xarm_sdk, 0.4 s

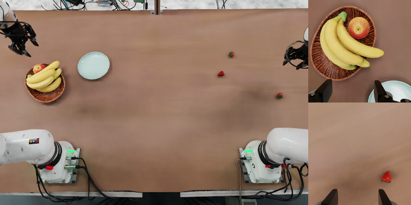R 409 -660 223, -3 2 -100, -37 -93 -1, 61. L 475 621 272, -4 4 -100, 95 -30 -4, 64. Camera -81 16 1024, 35 1 -94, 0 -100 -1
right.set_servo_cartesian([408.6, -659.5, 222.9, -179.4, 2.1, -21.7])
right.set_gripper_position(577)
left.set_servo_cartesian([475.3, 620.8, 271.7, -177.4, -1.4, 72.2])
left.set_gripper_position(610)

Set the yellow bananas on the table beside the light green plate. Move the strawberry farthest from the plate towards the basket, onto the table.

right.set_servo_cartesian([369.5, -685.4, 166.3, -180.4, 0.6, -26.9])
right.set_gripper_position(572)
left.set_servo_cartesian([447.6, 642.1, 224.3, -179.7, -0.7, 91.3])
left.set_gripper_position(611)
